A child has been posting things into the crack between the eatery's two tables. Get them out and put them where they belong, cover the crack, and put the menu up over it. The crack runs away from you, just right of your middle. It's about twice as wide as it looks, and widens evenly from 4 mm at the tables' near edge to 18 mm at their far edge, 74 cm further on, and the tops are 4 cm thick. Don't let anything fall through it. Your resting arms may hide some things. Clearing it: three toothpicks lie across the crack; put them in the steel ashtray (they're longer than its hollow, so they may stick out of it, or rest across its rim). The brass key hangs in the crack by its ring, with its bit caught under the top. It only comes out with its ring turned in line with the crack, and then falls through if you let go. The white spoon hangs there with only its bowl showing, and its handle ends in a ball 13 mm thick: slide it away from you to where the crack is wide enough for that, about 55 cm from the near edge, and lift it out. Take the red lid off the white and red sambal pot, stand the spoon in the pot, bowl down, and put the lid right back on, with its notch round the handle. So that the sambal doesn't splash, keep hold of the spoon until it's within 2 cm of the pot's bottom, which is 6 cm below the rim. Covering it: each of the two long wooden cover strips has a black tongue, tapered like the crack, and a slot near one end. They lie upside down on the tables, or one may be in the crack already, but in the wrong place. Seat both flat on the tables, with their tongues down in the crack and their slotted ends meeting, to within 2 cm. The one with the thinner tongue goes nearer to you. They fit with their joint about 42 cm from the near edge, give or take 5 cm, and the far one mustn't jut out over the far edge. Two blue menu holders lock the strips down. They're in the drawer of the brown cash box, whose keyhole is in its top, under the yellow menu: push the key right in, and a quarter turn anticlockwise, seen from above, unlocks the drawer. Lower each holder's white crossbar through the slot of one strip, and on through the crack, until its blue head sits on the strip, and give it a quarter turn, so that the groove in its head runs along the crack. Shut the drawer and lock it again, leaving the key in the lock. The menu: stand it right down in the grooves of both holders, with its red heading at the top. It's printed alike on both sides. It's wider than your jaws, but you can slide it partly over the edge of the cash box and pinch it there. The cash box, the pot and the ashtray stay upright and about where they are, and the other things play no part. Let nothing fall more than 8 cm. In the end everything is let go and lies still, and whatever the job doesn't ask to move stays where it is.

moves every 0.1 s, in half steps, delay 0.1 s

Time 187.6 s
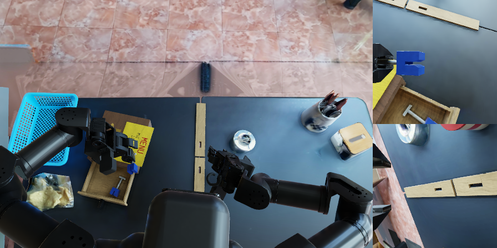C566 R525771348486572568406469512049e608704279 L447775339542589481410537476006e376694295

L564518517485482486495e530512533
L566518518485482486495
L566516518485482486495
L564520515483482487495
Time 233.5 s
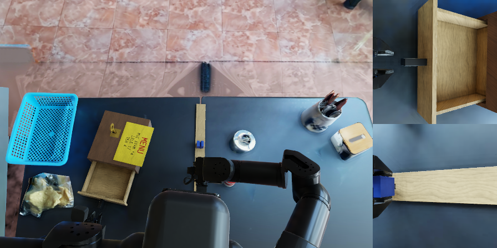C566 R510806334500598522400499505025e582712300 L405806290515579560597500475019e360687254

R499504514490500500490
R501504516490500500490
R503504516490500500490
R503504516490502500490
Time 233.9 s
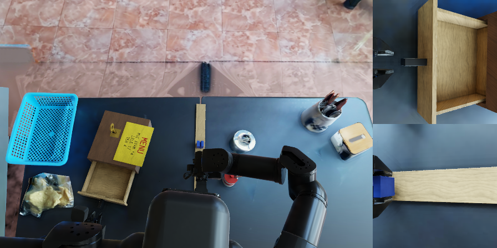C566 R510808336500599512400499504025e579711302 L405806290515579560597500475019e360687254

R501504514492502501490
R500506512492500501490
R501506508
R501506508
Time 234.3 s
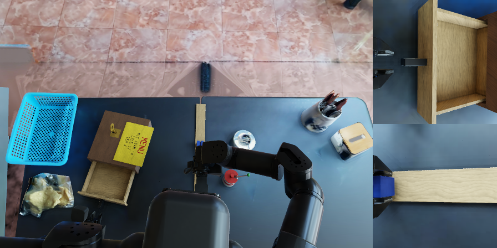C566 R510809337499600507400499505025e577711303 L405806290515579560597500475019e360687254

R501506504
R502508502
R502508500
R500500500
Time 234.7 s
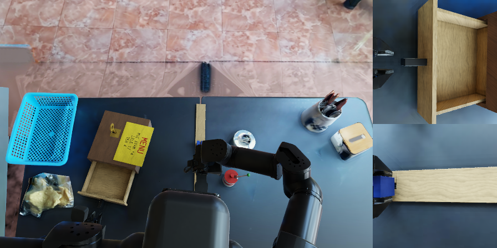C566 R510809338499600507400498504025e576711304 L405806290515579560597500475019e360687254

hold
R500498500
hold
R502500500500492500490
R502500500500484500490
R502500502500474500490
R500500502500464500490
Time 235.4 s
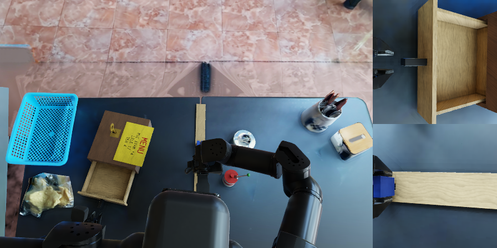C566 R510809337497600507400498494025e575709305 L405806290515579560597500475019e360687254

R503498504502462498490
R503498504502462498490
R502498502502460500490
R503498504500460500490
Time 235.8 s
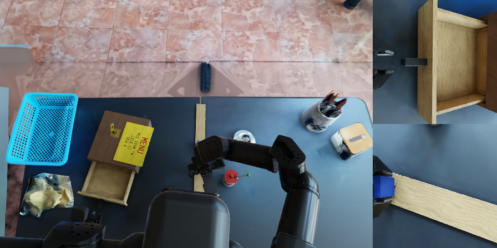C566 R510809337495600506406498466025e571706308 L405806290515579560597500475019e360687254

R503498504500462498490
R501498504502462498490
R501498504502462500490
R503498504502462500490
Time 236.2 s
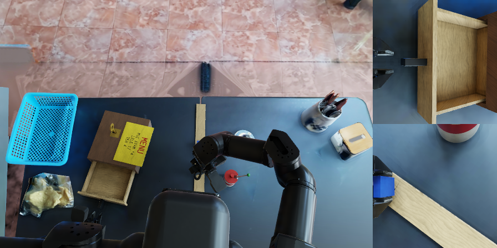C566 R510809337494600505419498442025e567702311 L405806290515579560597500475019e360687254

R503498504500462500490
R500498502500460498490
R500498502502460498490
R500498502502460500490
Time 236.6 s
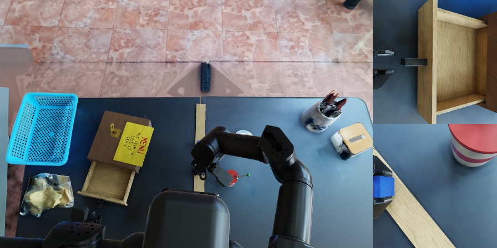C566 R510809338493600503438498421025e564698313 L405806290515579560597500475019e360687254

R502498500500462500490
R502498500500462498490
R502498500502460498490
R500500500502460500490e496490503
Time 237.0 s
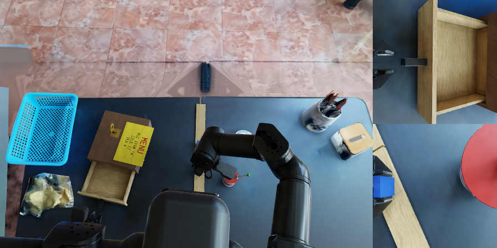C566 R510809338493600501462498408025e561695314 L405806290515579560597500475019e360687254

R500500500500460500490e500492502
R500498498500462500490
R501498496500466500490
R501500496500468500490
